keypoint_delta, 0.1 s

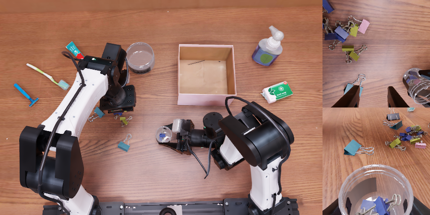R 5 878 210, -94 30 14, 15 1 99, 50. L -113 803 277, 20 98 -6, 98 -19 8, 28. Camera 908, -1 94 33, 100 1 0

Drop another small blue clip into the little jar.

R500500500501500505499500494 L462492532456513509463497512
